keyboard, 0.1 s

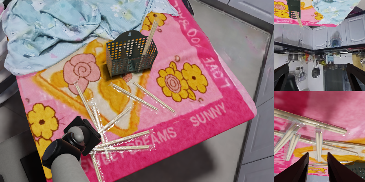R -34 736 219, 35 87 34, -69 0 72, 29. L -250 337 492, 65 62 44, -55 -1 84, 89. Camera 788, 13 88 46, 99 -15 0

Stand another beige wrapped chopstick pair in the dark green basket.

L> x1
